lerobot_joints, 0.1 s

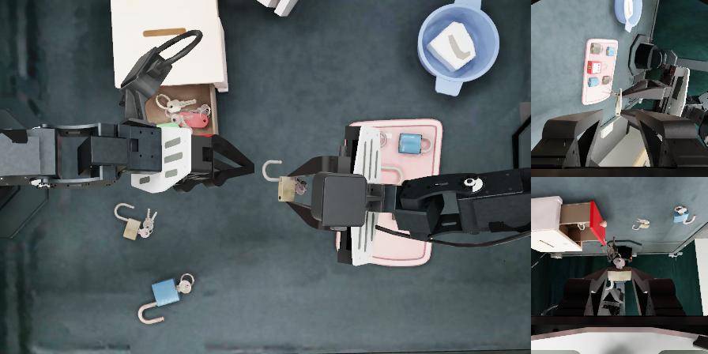R joints 6 -10 32 -33 18 39, -32 -18 197, 5 81 -59, -100 7 0, 29. L joints 2 -20 35 -13 21 -82, -5 52 230, -6 -83 -56, 11 -56 82, 38. Camera -2 16 869, -2 0 -100, -1 -100 0
{"right_j1.pos": 6.1, "right_j2.pos": -10.0, "right_j3.pos": 31.5, "right_j4.pos": -32.6, "right_j5.pos": 18.4, "right_j6.pos": 39.2, "right_grip.pos": 52, "left_j1.pos": 1.9, "left_j2.pos": -20.3, "left_j3.pos": 34.5, "left_j4.pos": -13.5, "left_j5.pos": 20.6, "left_j6.pos": -82.5, "left_grip.pos": 68}

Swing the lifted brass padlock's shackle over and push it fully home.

{"right_j1.pos": 6.1, "right_j2.pos": -10.0, "right_j3.pos": 31.5, "right_j4.pos": -32.6, "right_j5.pos": 18.4, "right_j6.pos": 39.2, "right_grip.pos": 0, "left_j1.pos": 1.9, "left_j2.pos": -20.3, "left_j3.pos": 34.5, "left_j4.pos": -13.5, "left_j5.pos": 20.6, "left_j6.pos": -82.5, "left_grip.pos": 67}
